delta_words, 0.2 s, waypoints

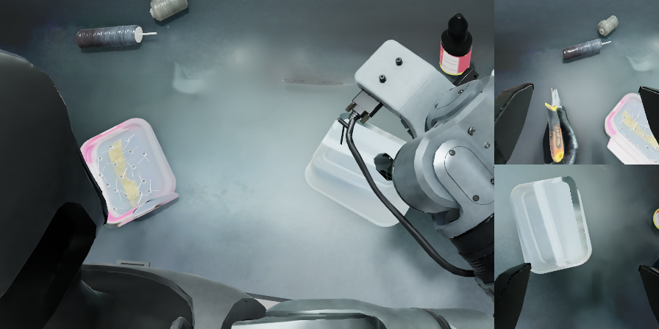R 31 595 261, -25 89 37, 75 -7 66, 82. L -444 533 367, 36 61 70, 90 -4 -43, 82. Camera 715, -22 90 37, 97 23 0

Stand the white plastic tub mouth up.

R left 19 down 17 away 1 tipnear 7 ccw 5 tipright 4
